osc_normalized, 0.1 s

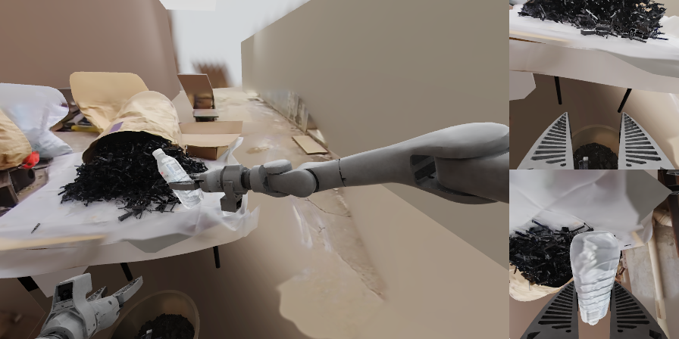R 604 269 154, 35 91 -22, -92 38 12, 59. L 405 415 -83, 83 14 -55, 24 -96 12, 88. Base. Camera 32 21 490, 89 1 -46, 1 -100 -1

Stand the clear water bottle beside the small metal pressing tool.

[-0.088, 0.142, 0.008, 0.039, -0.023, 0.126, 0.19, 0.007, 0.006, 0.170, -0.075, -0.069, -0.041, -0.70, 0.000, 0.000, 0.000]
